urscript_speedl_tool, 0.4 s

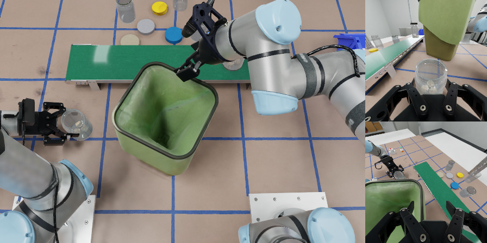R 22 619 428, -50 82 30, 51 0 86, 87. L -323 865 341, 88 45 17, 19 0 -98, 76. Camera 926, 2 93 38, 100 -3 0

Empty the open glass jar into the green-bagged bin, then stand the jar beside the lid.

speedl(in_tool([-0.052, -0.023, -0.006, 0.02, 0.04, -0.05]), a=5) # right
rq_move(0) # right
speedl(in_tool([0.000, 0.000, 0.000, 0.00, 0.00, 0.00]), a=5) # left
rq_move(153) # left
